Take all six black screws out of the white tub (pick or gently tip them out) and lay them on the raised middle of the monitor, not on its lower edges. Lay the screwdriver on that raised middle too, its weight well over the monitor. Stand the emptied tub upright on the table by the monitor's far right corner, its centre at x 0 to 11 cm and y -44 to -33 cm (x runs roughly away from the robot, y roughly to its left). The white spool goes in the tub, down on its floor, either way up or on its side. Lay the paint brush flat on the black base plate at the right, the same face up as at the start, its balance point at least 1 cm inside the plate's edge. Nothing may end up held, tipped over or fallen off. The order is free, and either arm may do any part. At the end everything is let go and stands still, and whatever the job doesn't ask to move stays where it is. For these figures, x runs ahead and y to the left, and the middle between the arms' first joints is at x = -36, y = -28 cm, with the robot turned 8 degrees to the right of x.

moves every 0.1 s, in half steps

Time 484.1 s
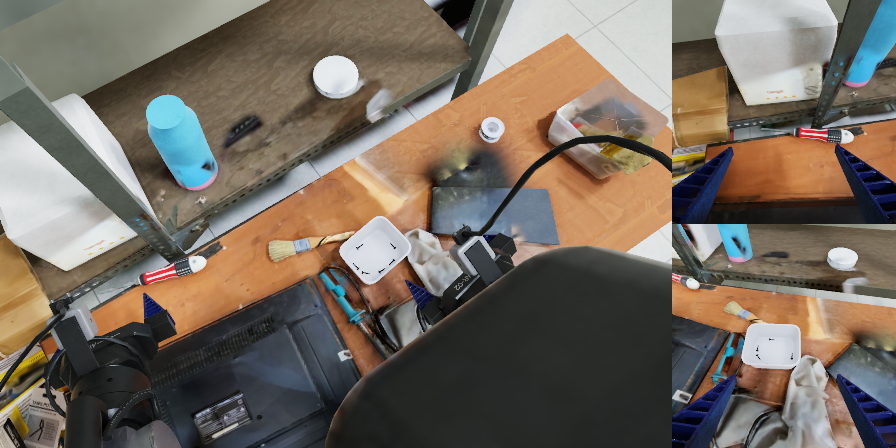C571 R535696307445560558573500569104e615632222 L416692285463556574590502544104e477660180

R475512509498488492500
R448524515495476484500
R433522522497468485500
R434524521495468484500
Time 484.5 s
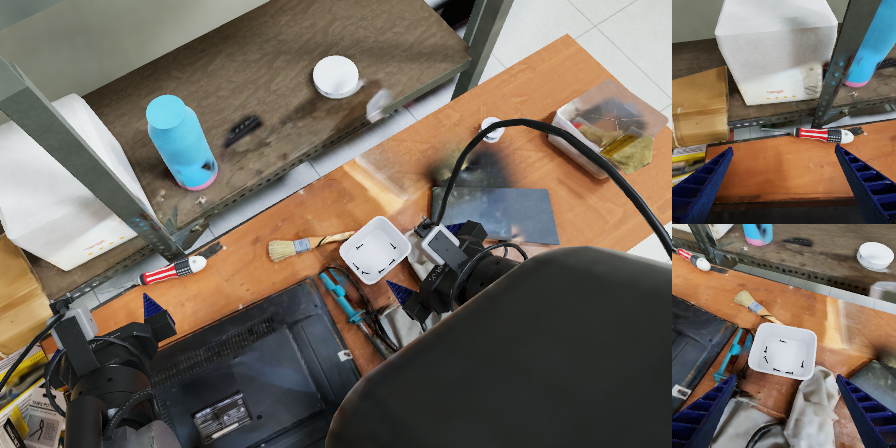C571 R526701309443568546560496580104e614641236 L416692285463556574590502544104e477660180

R436526522497468485460
R434524521496468486460
R440528522497468485460
R437526523498468487470
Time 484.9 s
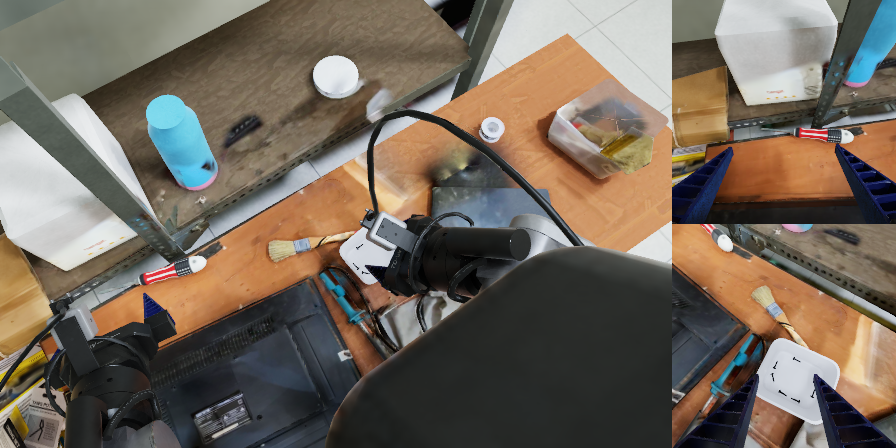C571 R512707313442575530538493592052e607649260 L416692285463556574590502544104e477660180

R440532522495468488483
R442534523495466488494
R445534522497466489500
R445536520496466491500
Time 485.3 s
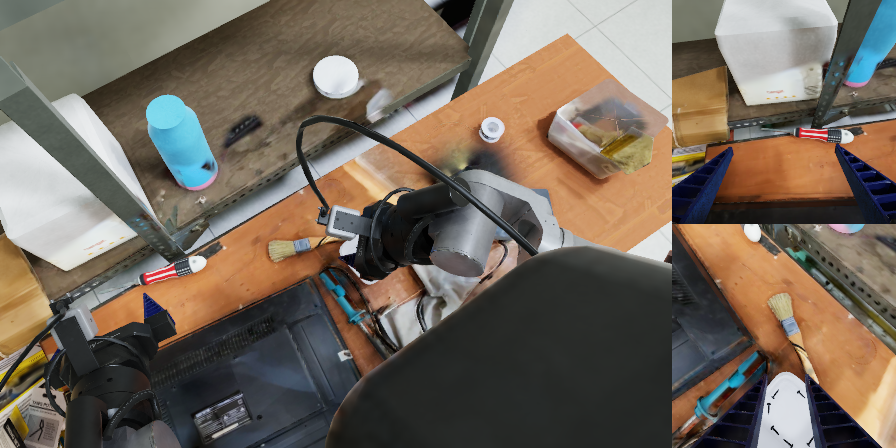C571 R500714316442581512513495599040e597650279 L416692285463556574590502544104e477660180

R447536521496468491500
R453532522498472492500
R467522514497482496500
R472520510496486498500
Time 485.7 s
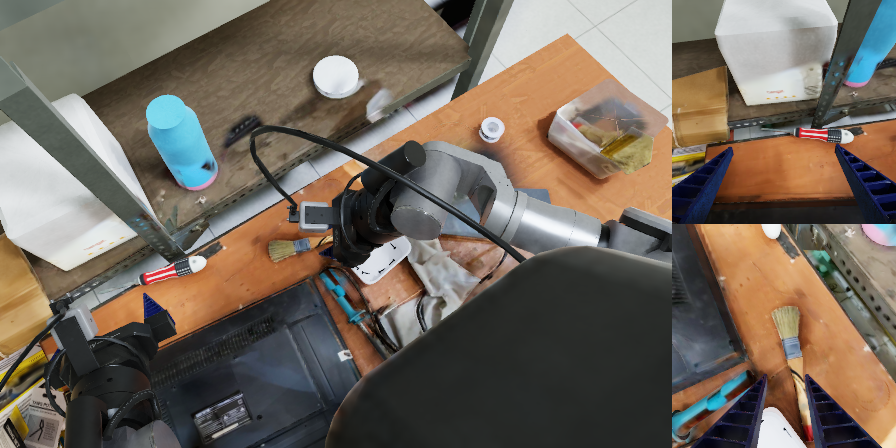C571 R491719319444583500495497600040e586649290 L416692285463556574590502544104e477660180

R476520507497484496500
R476514510499486497500
R480512507498490499500
R484512505498492499500
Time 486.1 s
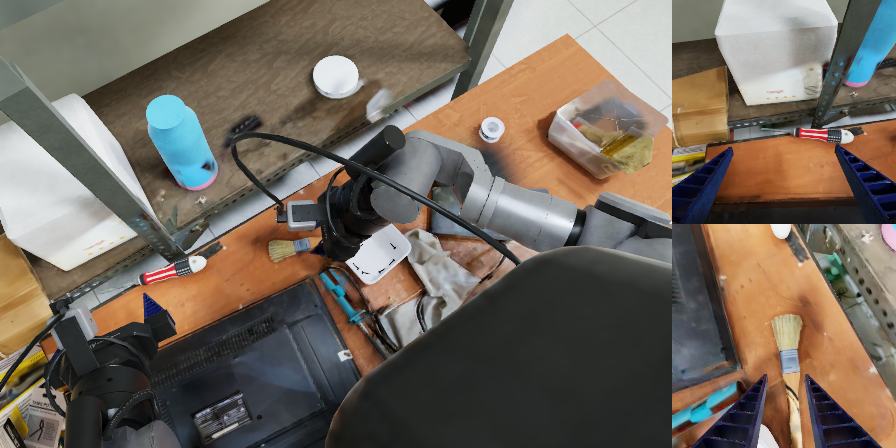C571 R487722321446584493486499599040e579648294 L416692285463556574590502544104e477660180

R487510502498492499500
R493504501
R494504503498496499500
R490506501
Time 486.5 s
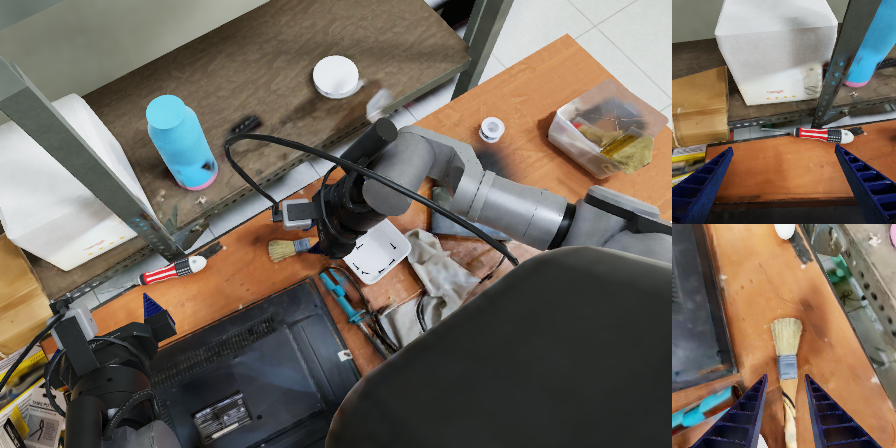C571 R485723322446584490482500598040e576647296 L416692285463556574590502544104e477660180

R489506503500496500500
R490506501500492500500
R493504501
R496502500
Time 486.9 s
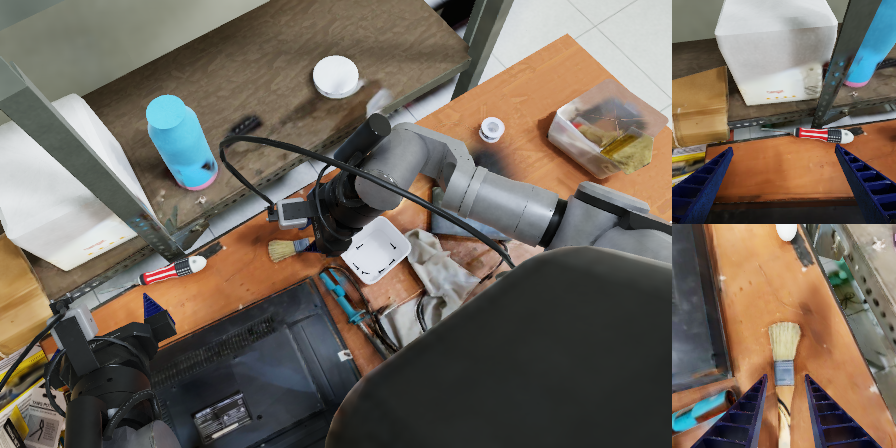C571 R484724322447584489479500598040e574647297 L416692285463556574590502544104e477660180

hold
hold
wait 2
R501518498
R502538496498498499500
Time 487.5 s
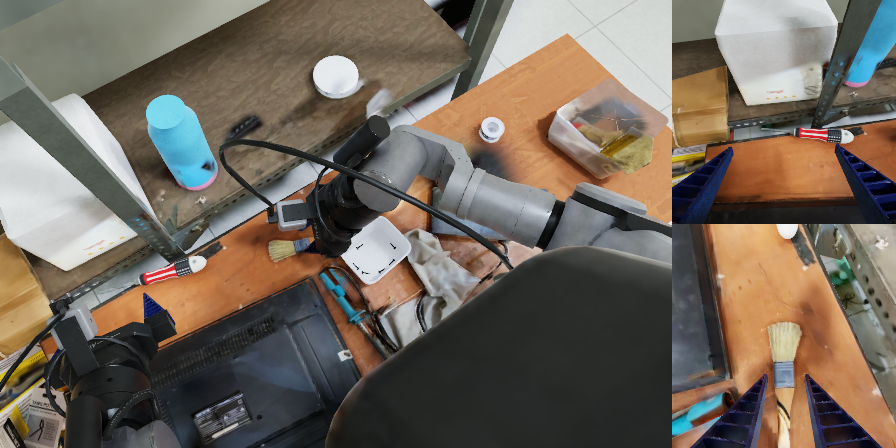C571 R484727322447584488478500598040e573647296 L416692285463556574590502544104e477660180

R504534497
R502518501
R499508502502500501468
R498504499500500500468e503492511
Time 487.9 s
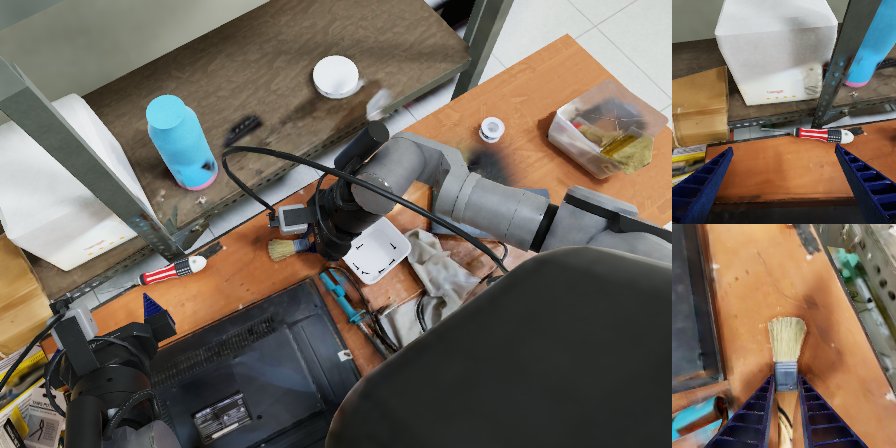C571 R483730322447584488478500597024e571647296 L416692285463556574590502544104e477660180

R501504498500500500483e502492513
R506504501501498498487
R504502500501500498487
R506504501501500498487
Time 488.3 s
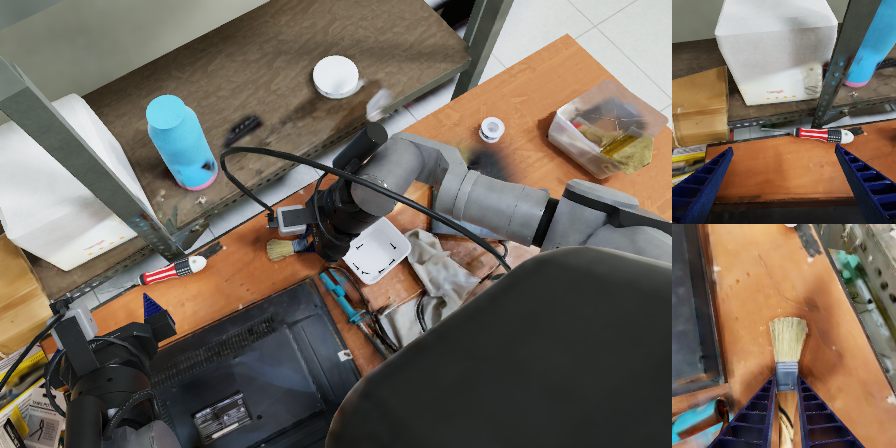C571 R483730321447584488477500597023e571646297 L416692285463556574590502544104e477660180

R496498507
R489494512
R486464513
R485436510
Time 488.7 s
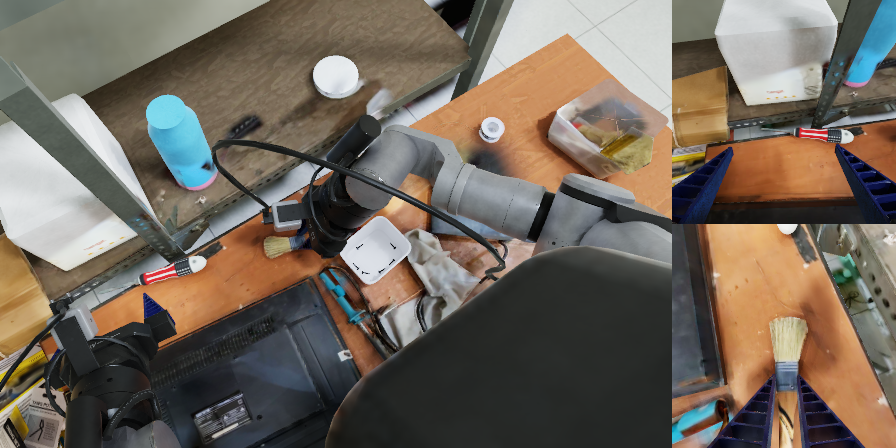C571 R482726323448584487477501597023e570645299 L416692285463556574590502544104e477660180

R487452511
R494484506
hold
hold
R504454502499514497490
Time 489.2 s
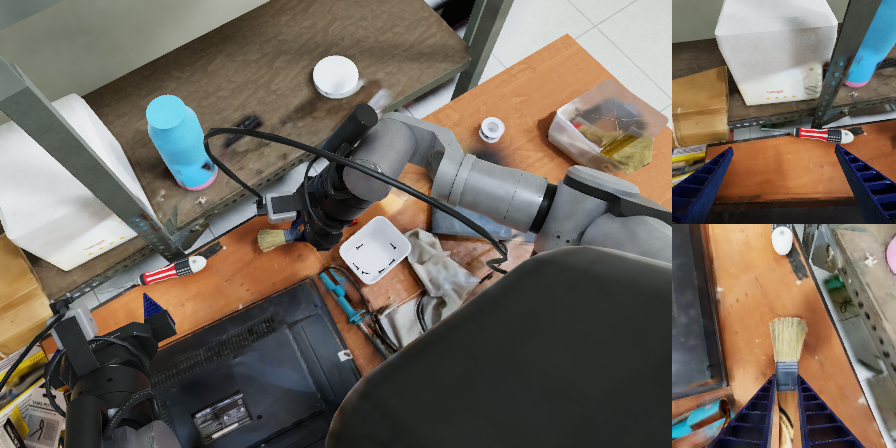C571 R480722324447584488477500597023e570644300 L416692285463556574590502544104e477660180

R504406502498526495490
R509400505502526496490
R527424508502526496490
R552462510502524496490
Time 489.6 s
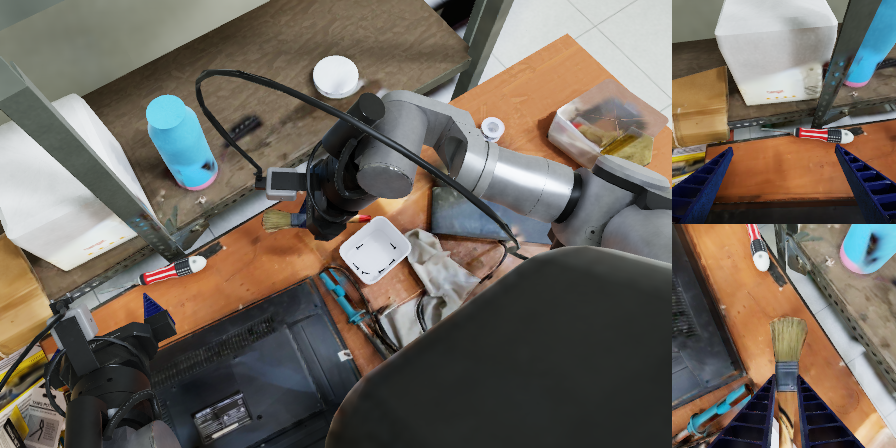C571 R484705325450586497498502600023e577641302 L416692285463556574590502544104e477660180

R561486513503520499490
R569504511501520498490
R567506514501520498490
R567506514501518498490
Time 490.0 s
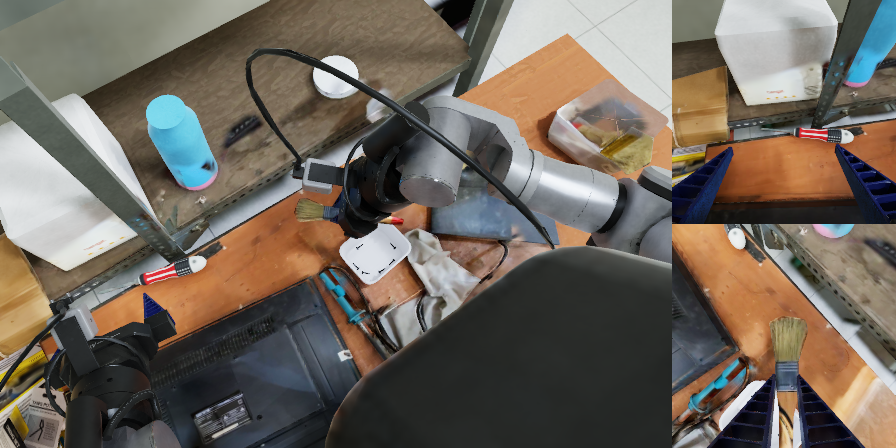C571 R499705328452587507515501599023e590642298 L416692285463556574590502544104e477660180

R567506514501518498490
R568508513500520500490
R567508514500520500490
R569508515501520498490
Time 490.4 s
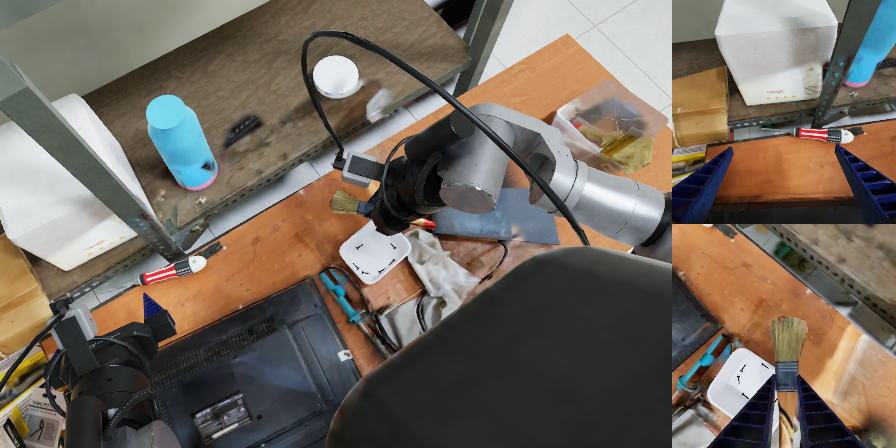C571 R512706330453588512527501596023e600641294 L416692285463556574590502544104e477660180

R567508514502518501490
R568510513502518501490
R570512514500520500490
R567514514502520501490
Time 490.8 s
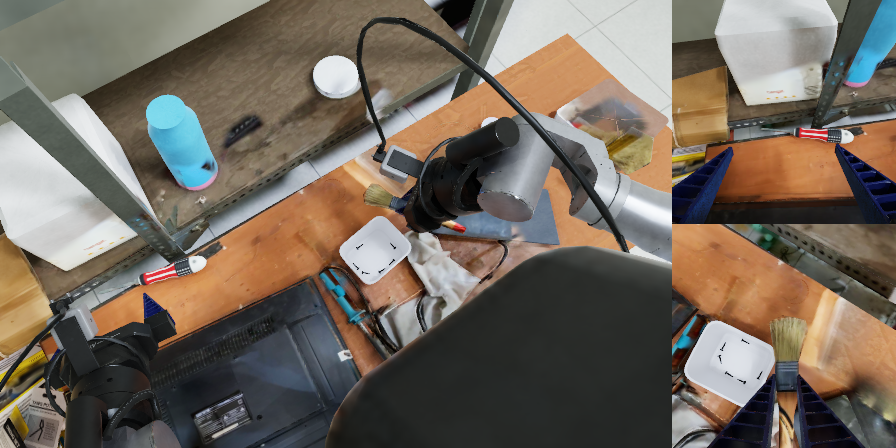C571 R528709333456587520542500591023e611638286 L416692285463556574590502544104e477660180

R569516515502520501490
R568518513502520501490
R567516514502520501490
R568518513502518501490
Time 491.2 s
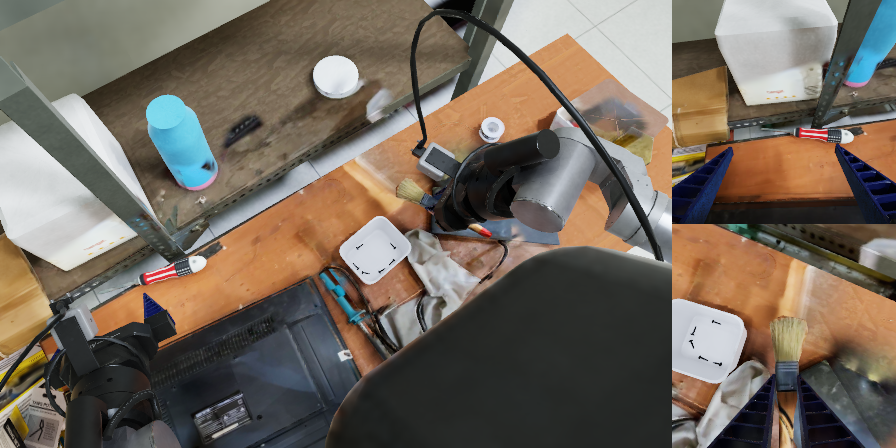C571 R541713336458586528554500584023e618636279 L416692285463556574590502544103e477660180

R569518515502518501490
R572520515502520501490
R570520514502520501490
R568522513501520503490
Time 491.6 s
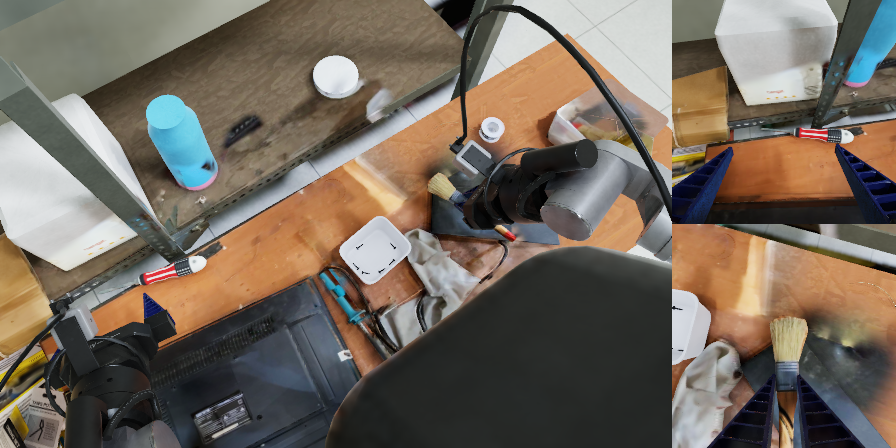C571 R555717339461585534565499576023e623634272 L416692285463556574590502544103e477660180

R562520511501518503490
R544514508502512501490
R531514506502510501490
R528516507501510503490
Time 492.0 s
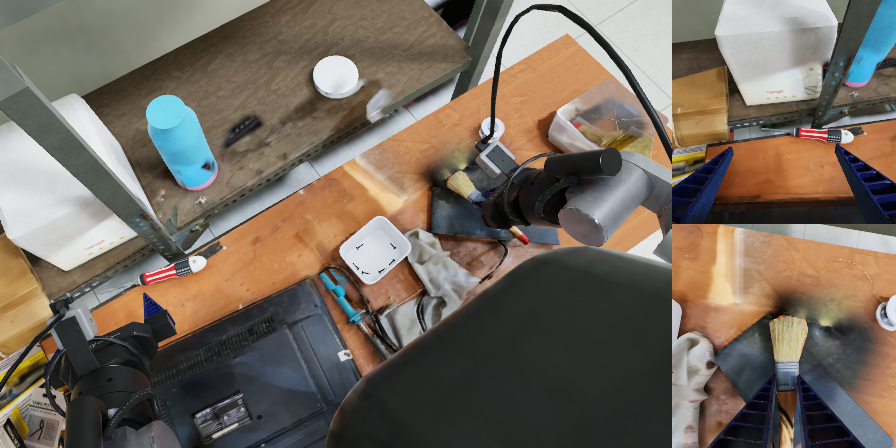C571 R563720341463584539572500570023e625633267 L416692285463556574590502544103e477660180

R529518505500510500490
R522516505500508500490
R516512504501506503490
R512508502
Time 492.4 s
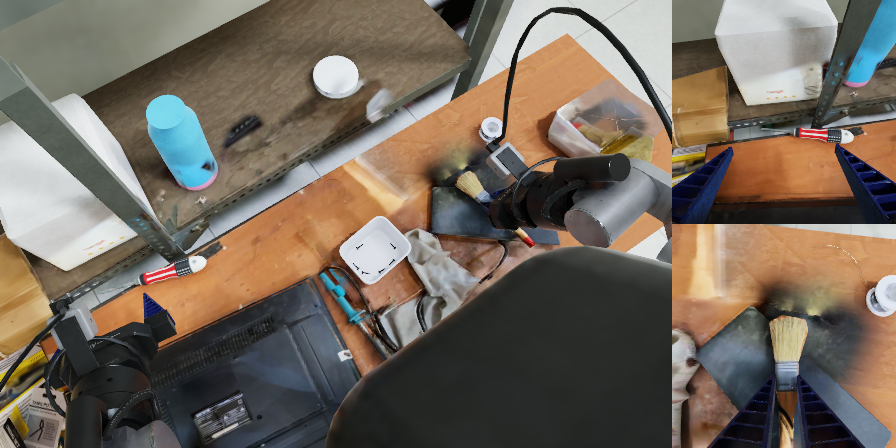C571 R567723341464584540575500566023e625634266 L416692285463556574590502544103e477660180

R509508500
R505508503
R506510501
R504512500
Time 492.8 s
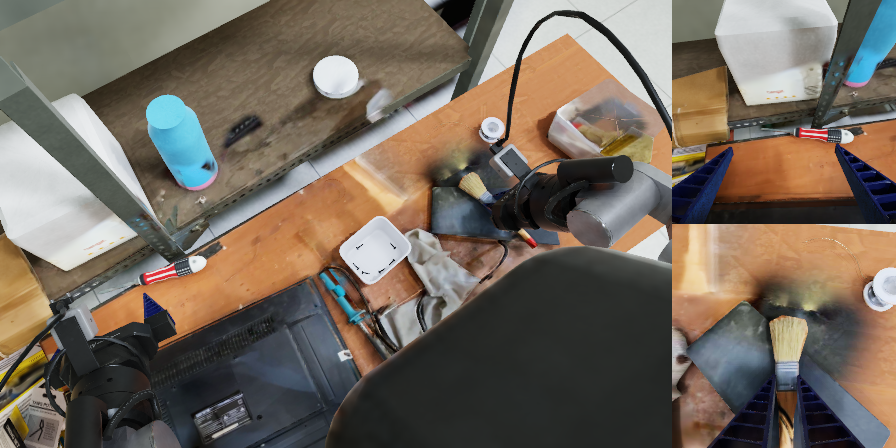C571 R569725342464584541575500566023e625634265 L416692285463556574590502544103e477660180

R502512501
R500506500500502500514
R500502500500502500512
R500500500500500500508
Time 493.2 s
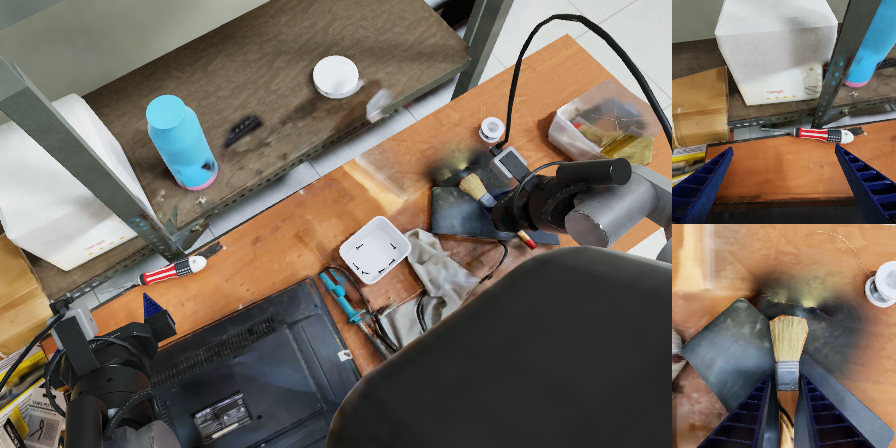C571 R569726342464584541576500565033e624634265 L416692285463556574590502544103e477660180

R499500502
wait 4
R491472495506498506500
R484444491512498511500
R473446483520496518500
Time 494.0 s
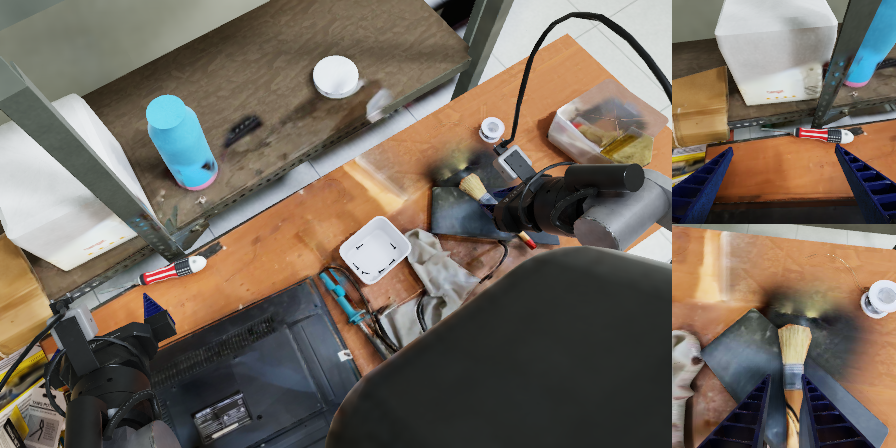C571 R566719341459579546574500567033e626632260 L416692285463556574590502544103e477660180

R461458476527494526500
R454476463527496526500
R450484459523496524500
R445488458523494524500
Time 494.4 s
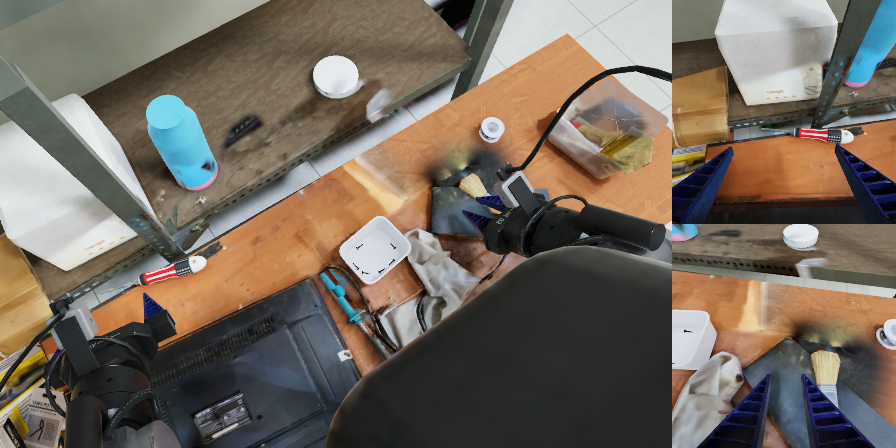C571 R556713335443558558571500570033e627631251 L416692285463556574590502544103e477660180

R450492463526494523500
R459500462511480509500
R465504465498466492500
R465496481499462490500
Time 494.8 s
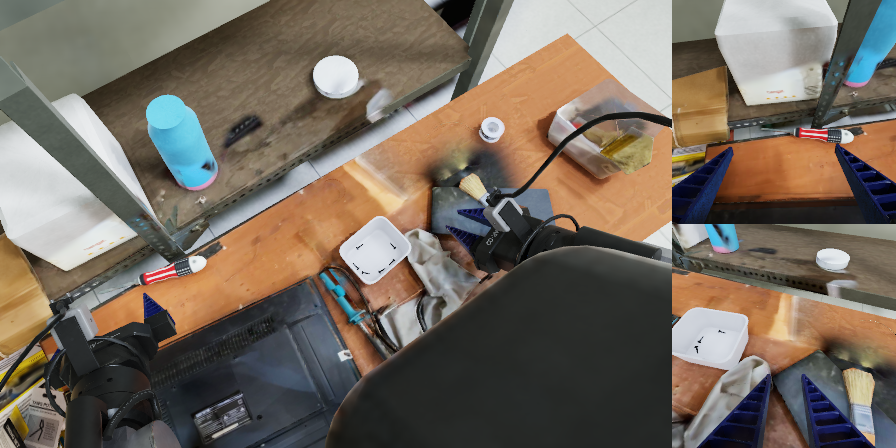C571 R547712328432552551558497581033e630626260 L416692285463556574590502544103e477660180

R464498478498462492500
R472500480499462490500
R473502478500462491500
R473502478499462493500
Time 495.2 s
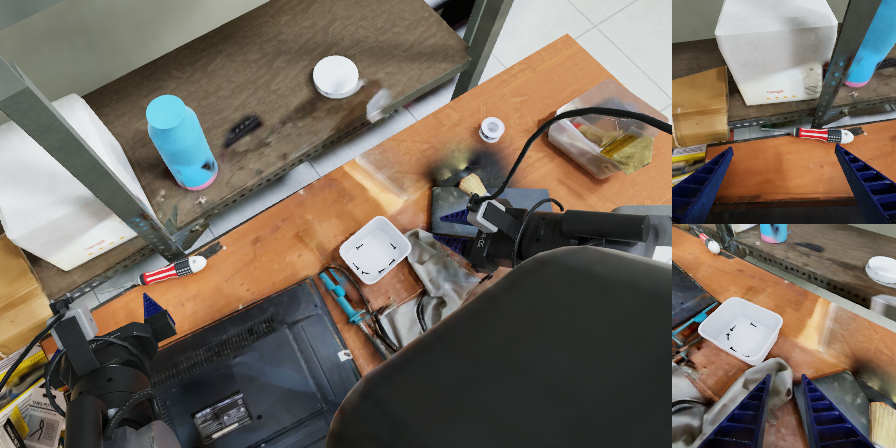C571 R541712324424557530534495594033e630616282 L416692285463556574590502544103e477660180

R473502478498460495500
R474502481500460496500
R477504480502460496500
R475502479503460499500
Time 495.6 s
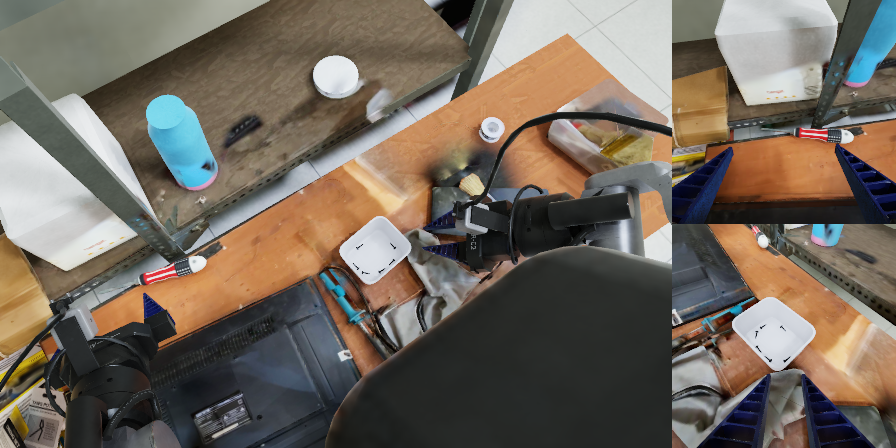C571 R535712319419559507505495600033e621609300 L416692285463556574590502544103e477660180

R475502484503462499500
R475502484503462499500
R475502484502462501500
R473502483500462504500
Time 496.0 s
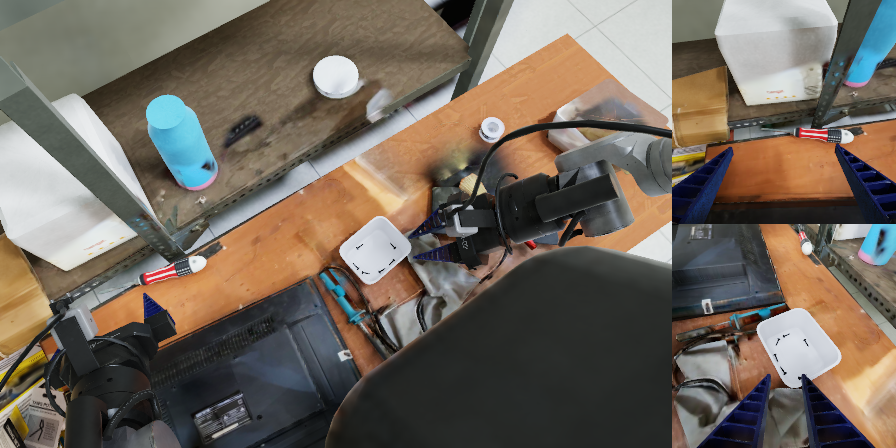C571 R530712314420558484477494597033e611608310 L416692285463556574590502544103e477660180

R475502484502462505500
R476502485502462505500
R476502485501466507500
R483502493502478505500
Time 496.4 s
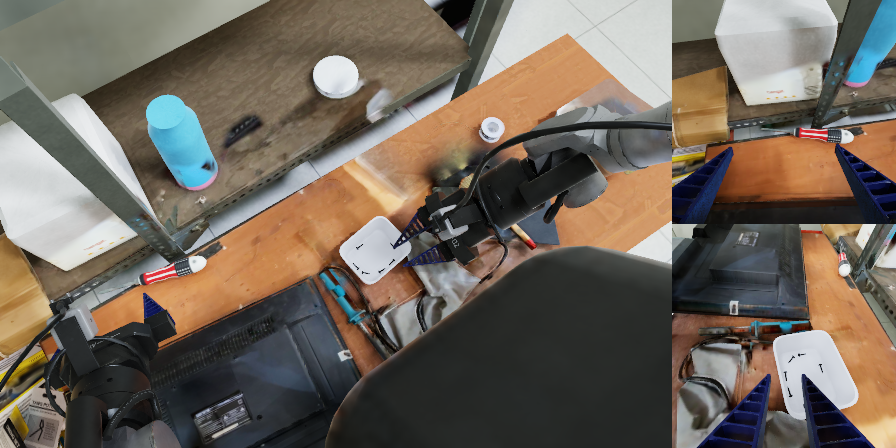C571 R525712311423554465453491588033e601612315 L416692285463556574590502544103e477660180

R489502494501482503500
R489500491500482504500
R486500492499484506500
R490502492500486504500
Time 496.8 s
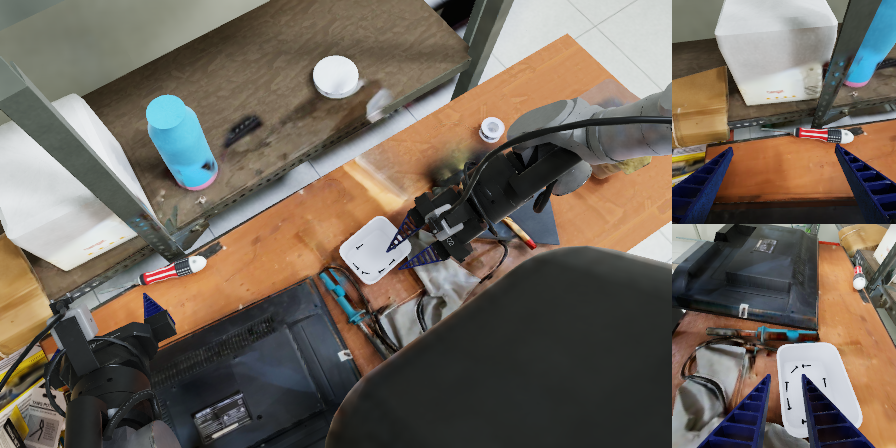C571 R522712309427551455443490582033e596614316 L416692285463556574590502544103e477660180

R495502497501490503500
R493502496501490503500
R492502493501488503500
R489500491500486504500
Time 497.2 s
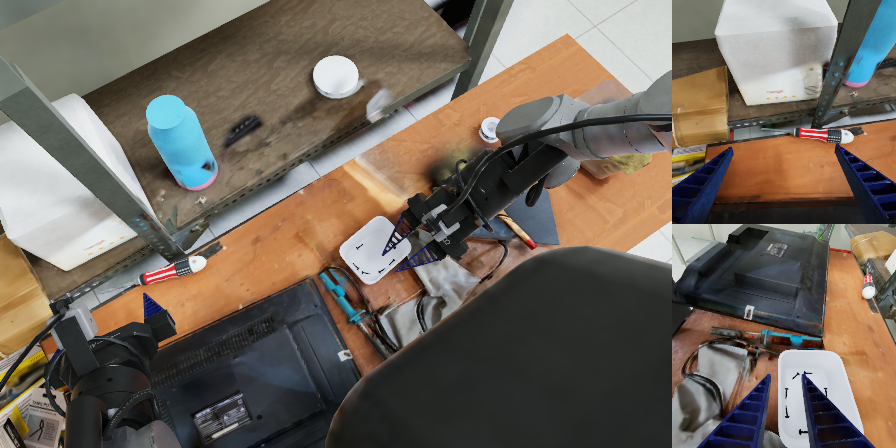C571 R521712308429549449437488577033e593616316 L416692285463556574590502544103e477660180

R493500496501490503500
hold
Re505506496
Re506508494
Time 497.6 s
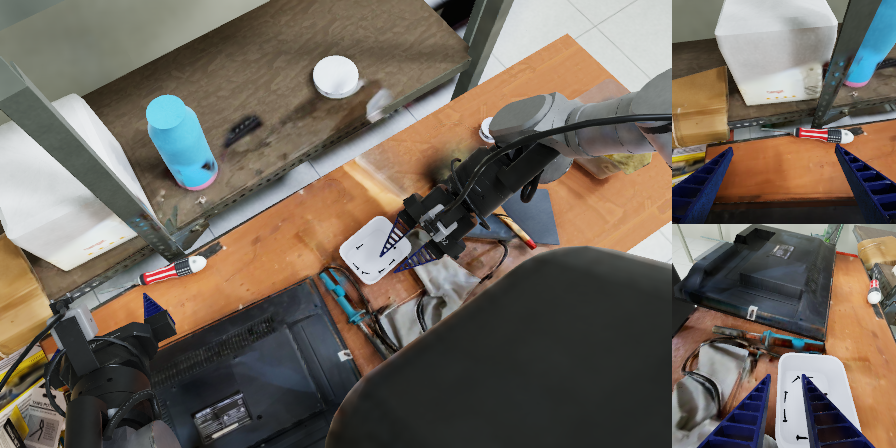C571 R520712307431549447434487574033e591618316 L416692285463556574590502544103e477660180

hold
hold
hold
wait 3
R504520497497500501500
